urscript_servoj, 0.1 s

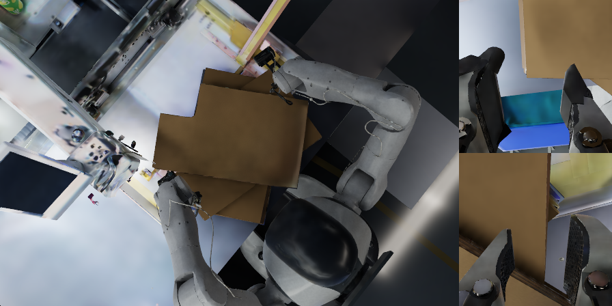R joints -106 48 100 -101 49 32 55, 414 -394 128, 12 -13 -98, -23 -97 10, 32. L joints -57 -80 64 -92 -73 14 -68, 371 158 128, -25 6 -97, -23 -97 0, 32. Camera 349 -16 1540, 3 -4 -100, -77 -64 0
servoj([-1.8556, 0.8296, 1.7536, -1.7690, 0.8528, 0.5529, 0.9643]) # right
rq_move(187) # right
servoj([-0.9998, -1.4013, 1.1113, -1.5998, -1.2678, 0.2388, -1.1841]) # left
rq_move(188) # left

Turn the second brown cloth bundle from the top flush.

servoj([-1.8397, 0.8150, 1.7372, -1.7885, 0.8559, 0.5760, 0.9527]) # right
servoj([-0.9764, -1.4025, 1.1168, -1.5706, -1.2465, 0.2027, -1.1962]) # left
rq_move(187) # left
